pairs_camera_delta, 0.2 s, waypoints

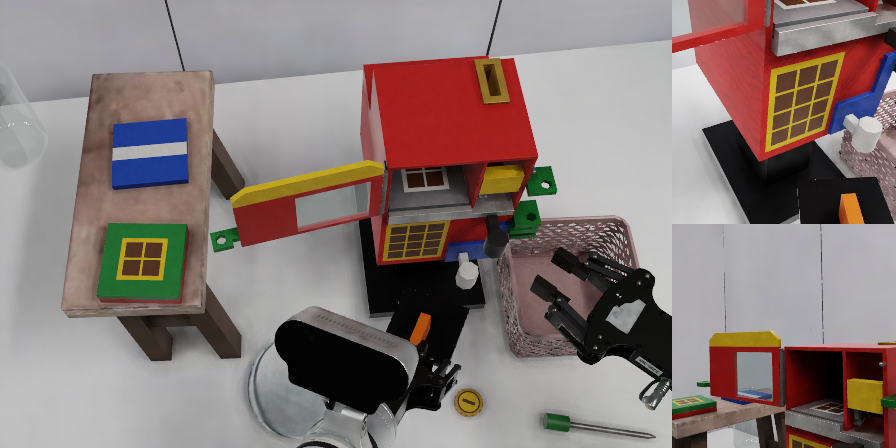R 188 45 667, -76 -55 33, 65 -68 35, 28. L 71 118 737, 37 -28 88, 91 29 -29, 10. Camera 834, 0 -47 -88

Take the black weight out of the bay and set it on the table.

R: position x=-2 y=+0 z=-1 rotation rx=+0.1 ry=-0.1 rz=-0.2 grip=+2 | L: position x=+5 y=+46 z=+77 rotation rx=+7.3 ry=-2.1 rz=+4.7 grip=-10
